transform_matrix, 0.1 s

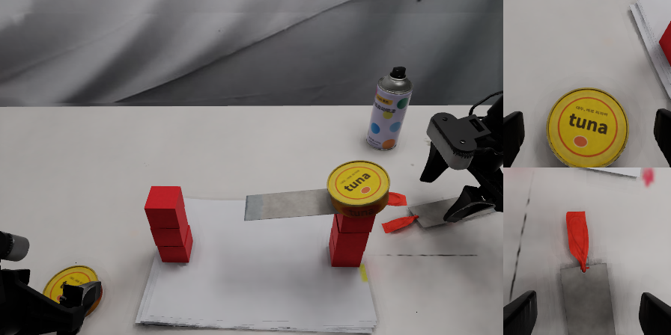R 399 -278 56, -1 34 -94, 99 11 3, 73. L 251 259 64, 72 -13 -68, -18 -98 0, 97. Camera 10 -13 488, 73 4 -69, 1 -100 -4
right matrix: -0.114 0.993 -0.012 0.399 0.934 0.111 0.340 -0.278 0.339 0.027 -0.940 0.056; gripper: 0.073
left matrix: 0.665 -0.181 0.724 0.251 -0.122 -0.984 -0.133 0.259 0.737 0.000 -0.676 0.064; gripper: 0.097

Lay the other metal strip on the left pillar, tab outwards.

right matrix: -0.120 0.992 -0.033 0.399 0.942 0.124 0.312 -0.269 0.314 0.006 -0.950 0.021; gripper: 0.072
left matrix: 0.691 -0.179 0.700 0.257 -0.127 -0.984 -0.126 0.258 0.711 -0.001 -0.703 0.047; gripper: 0.098
